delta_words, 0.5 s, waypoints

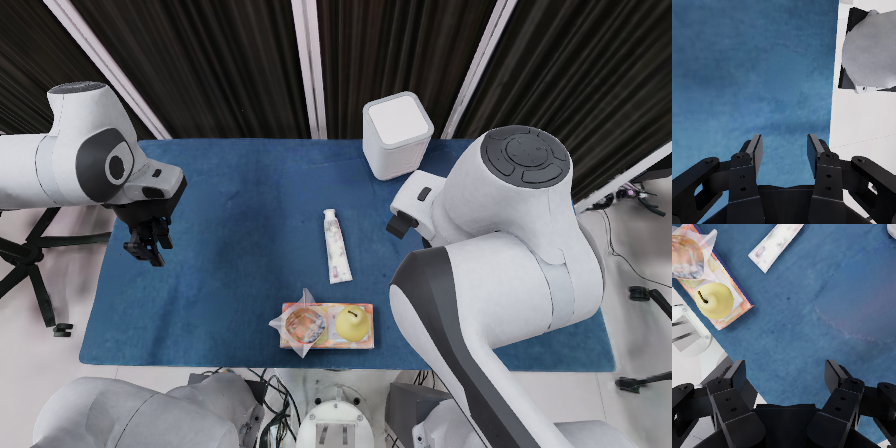R 145 581 159, -1 100 0, 58 0 82, 70. L -361 676 209, -1 90 -43, -1 -43 -90, 40. Camera 863, -2 93 36, 100 2 0

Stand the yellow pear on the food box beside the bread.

R right 1 down 1 tipaway 0 close 1 L right 0 tipaway 0
